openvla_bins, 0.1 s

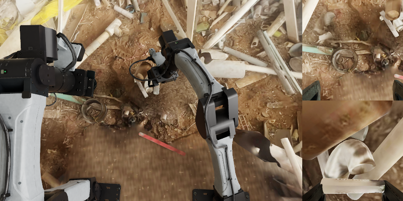R 20 -76 840, -38 38 84, 82 -28 50, 61. L -208 -52 584, 8 -4 100, 99 11 -8, 84. Camera 801, -1 -38 -93

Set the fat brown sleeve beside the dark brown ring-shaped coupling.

130 131 120 129 129 126 51 136 123 136 125 129 131 216
